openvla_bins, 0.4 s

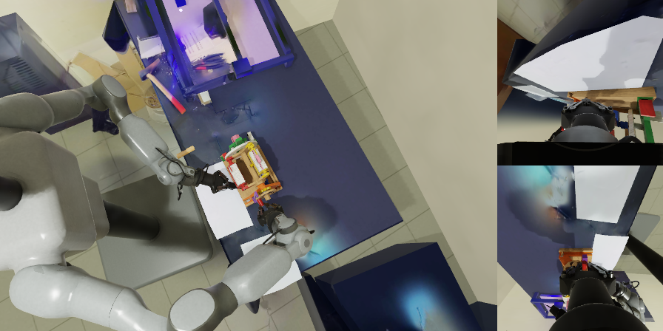R 50 146 1206, -24 -21 95, -89 45 -12, 16. L -37 92 1335, 86 27 44, 8 -92 39, 0. Camera 1344, 0 -25 -97

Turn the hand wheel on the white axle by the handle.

130 130 136 128 128 128 0 128 128 128 128 128 128 0
